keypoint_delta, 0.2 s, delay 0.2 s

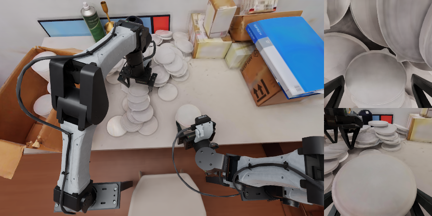R 102 528 179, -30 26 92, 95 0 31, 88. L -92 557 341, 0 99 -15, 97 -3 -23, 97. Camera 590, 1 92 40, 100 -1 0

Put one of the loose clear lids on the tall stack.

R500500500511500504489500496 L499503498502501497493500497
